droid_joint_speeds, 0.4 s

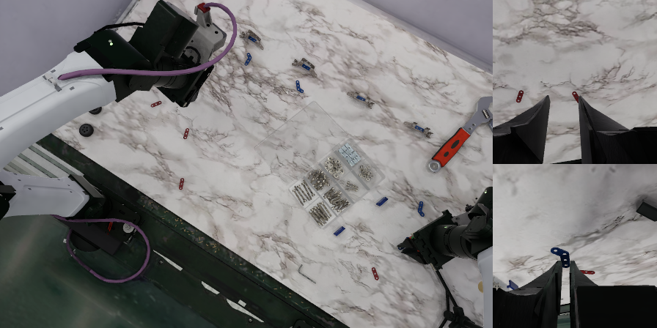R joints -8 106 69 -53 -1 21, 289 -331 39, 0 1 -100, -49 -87 -1, 8. L joints -12 86 65 -42 0 0, 324 241 123, 45 -9 -89, -20 -98 0, 29. Camera 149 -12 770, 15 10 -98, 52 -85 -1

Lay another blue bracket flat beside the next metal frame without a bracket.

[0.31, 0.08, 0.28, 0.02, 0.04, 0.09, 1.00, 0.00, 0.00, 0.00, 0.00, 0.00, 0.00, 0.66]
